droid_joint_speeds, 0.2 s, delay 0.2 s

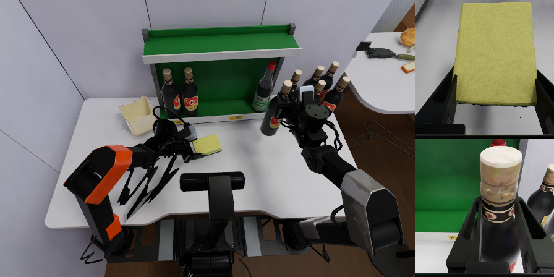R joints 14 81 -51 -24 -8 4, 379 -248 299, 99 11 -11, 11 -99 -3, 28. L joints -34 106 -49 -23 -31 20, 302 20 95, 29 -82 -50, -94 -33 -1, 63. Camera -131 23 838, 54 -3 -84, -2 -100 2

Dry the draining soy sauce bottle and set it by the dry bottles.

[-0.71, 0.15, 0.35, -0.51, 0.15, -0.04, 1.00, 0.27, -0.42, 0.66, -0.47, -0.15, -0.08, 0.75]
